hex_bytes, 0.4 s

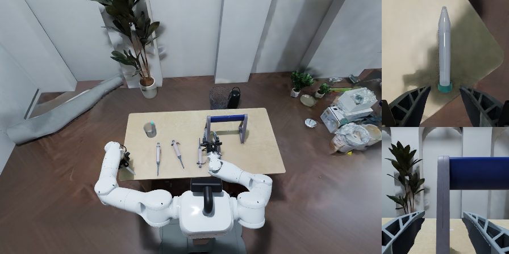R 115 1219 750, -8 -8 99, 100 1 8, 53. L -499 1351 568, -4 100 3, -63 0 -78, 41. Camera 1381, -1 83 55, 100 1 0

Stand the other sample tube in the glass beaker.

7B98797077ED52A7E65067FE8008737FB8027EEFFF
